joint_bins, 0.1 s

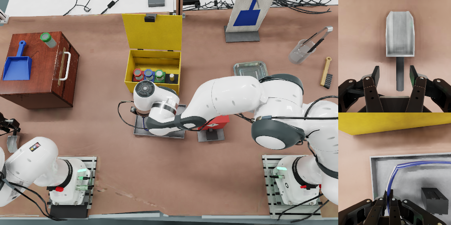R joints 60 49 10 -85 -10 144 82, 285 180 42, 4 17 -98, -17 -97 -18, 7. L joints 48 11 6 -148 14 151 -142, 222 864 45, -21 -2 -98, -4 100 -1, 55. Camera -39 5 1038, 32 4 -95, -1 -100 -5

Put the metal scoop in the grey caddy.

128 128 128 128 128 128 128 0 128 129 128 128 128 129 128 159
